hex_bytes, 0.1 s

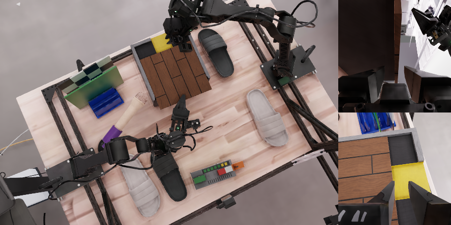R 10 1195 502, -58 80 -19, -26 4 97, 18. L 66 1260 285, 18 1 98, 0 -100 1, 31. Camera 1386, 1 98 18, 100 -1 0

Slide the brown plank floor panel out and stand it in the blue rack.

80D7E769589E95B7B86787FA7FD82C800800800A71
